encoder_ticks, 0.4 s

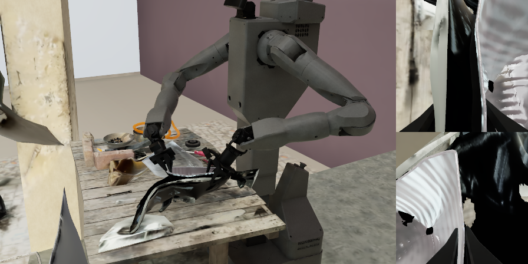R joints -58 -15 90 72 -72 -25 26, 545 244 144, -7 85 -53, 88 -19 -44, 9. L joints -38 58 9 -123 78 37 -23, 415 377 153, 58 -15 -80, -6 -99 15, 48. Camera 982 1752 894, -33 -88 -34, -94 35 0
1389,1872,3070,2864,1228,1761,2338,9,1621,2714,2145,653,2931,2465,1788,48

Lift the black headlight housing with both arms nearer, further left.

1382,1864,3060,2890,1217,1743,2317,0,1610,2718,2167,633,2951,2472,1764,5
